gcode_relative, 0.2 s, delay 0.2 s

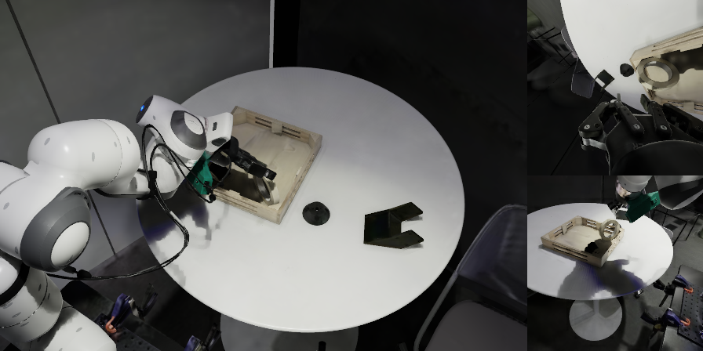R 575 -109 177, 42 -63 -66, 47 77 -44, 45. Camera -121 -517 1220, 52 31 -80, 52 -86 0

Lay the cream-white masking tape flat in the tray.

G91 G1 X-0.6 Y2.2 Z-15.8 A-1.0 B0.0 C0.6 S46.2
